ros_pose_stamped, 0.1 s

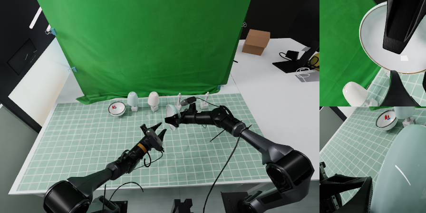R 351 7 237, 37 78 -50, 62 -61 -50, 86. L 307 65 219, 77 -63 -9, -53 -55 -64, 32. Camera -84 70 855, 64 0 -77, -3 -100 -2
right_pose: {position: {x: 0.3515, y: 0.0074, z: 0.2373}, orientation: {x: -0.839, y: -0.222, z: -0.321, w: 0.380}}
right_gripper: {position: 0.0865}
left_pose: {position: {x: 0.3071, y: 0.0650, z: 0.2195}, orientation: {x: -0.569, y: 0.472, z: -0.674, w: 0.003}}
left_gripper: {position: 0.0324}

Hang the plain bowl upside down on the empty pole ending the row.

right_pose: {position: {x: 0.3749, y: -0.0105, z: 0.2309}, orientation: {x: -0.843, y: -0.258, z: -0.348, w: 0.320}}
right_gripper: {position: 0.0807}
left_pose: {position: {x: 0.3356, y: 0.0840, z: 0.1986}, orientation: {x: -0.606, y: 0.486, z: -0.628, w: 0.053}}
left_gripper: {position: 0.0325}
